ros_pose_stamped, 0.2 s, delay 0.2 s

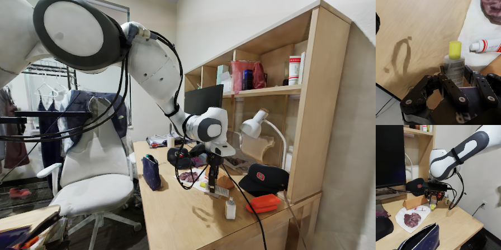R 695 -3 41, -1 -1 -100, 79 61 -1, 44. Camera 292 -400 394, 54 83 -14, 84 -55 3
pose: {position: {x: 0.6954, y: -0.0029, z: 0.0414}, orientation: {x: -0.440, y: -0.898, z: 0.005, w: 0.001}}
gripper: {position: 0.0435}

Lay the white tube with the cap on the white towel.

pose: {position: {x: 0.7030, y: 0.0017, z: 0.0479}, orientation: {x: -0.444, y: -0.896, z: 0.000, w: 0.003}}
gripper: {position: 0.0035}
